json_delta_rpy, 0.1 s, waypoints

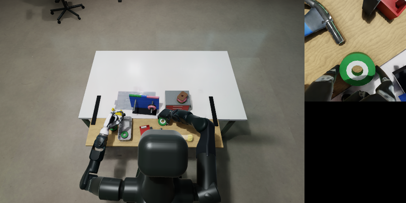R 514 -24 13, -10 3 -99, 61 79 -4, 68, tips 8 78 177, 8 162 189, -5 90 119, -23 94 124, -42 95 121. L 437 244 247, 20 -96 20, 91 26 33, 29, tips -14 110 164, -14 164 173, 1 110 113, 22 112 112, 38 116 113. Camera -89 12 1257, 53 4 -85, 4 -100 -1

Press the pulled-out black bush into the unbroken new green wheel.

{"right": {"position": {"x": -6.2, "y": -14.3, "z": 8.4}, "rotation": {"roll": 0.1, "pitch": -0.4, "yaw": -0.3}, "grip": 0.24, "thumb": {"thumb_x": 0.0, "thumb_y": -0.1, "thumb_z": 0.0}, "little": {"little_x": 0.0, "little_y": 0.0, "little_z": -0.1}}, "left": {"position": {"x": 0.0, "y": 0.1, "z": 0.2}, "rotation": {"roll": 0.3, "pitch": -0.6, "yaw": 0.3}, "grip": 0.00, "thumb": {"thumb_x": 0.0, "thumb_y": -0.6, "thumb_z": 0.1}, "index": {"index_x": 0.0, "index_y": 0.3, "index_z": 0.0}, "little": {"little_x": 0.0, "little_y": 0.0, "little_z": -0.1}}}
